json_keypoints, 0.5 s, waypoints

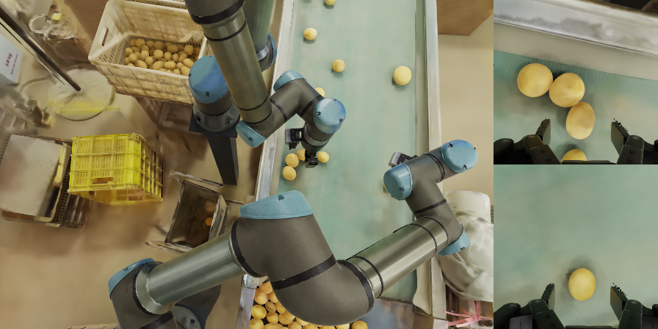R 612 192 533, 1 0 -100, 34 94 0, 65. L 312 255 529, 0 0 -100, -18 98 0, 70. Camera 162 -72 1526, -4 25 -97, 99 15 0
{"right": {"points": [611.0, 192.6, 652.5, 597.2, 152.5, 532.5, 626.1, 232.2, 532.5]}, "left": {"points": [311.7, 255.5, 648.9, 303.7, 299.4, 528.8, 319.6, 211.1, 528.9]}}

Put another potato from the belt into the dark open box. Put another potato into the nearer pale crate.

{"right": {"points": [613.0, 193.1, 607.4, 599.0, 152.7, 487.4, 628.1, 232.7, 487.3]}, "left": {"points": [311.7, 256.2, 604.2, 303.7, 300.1, 484.1, 319.5, 212.1, 484.2]}}
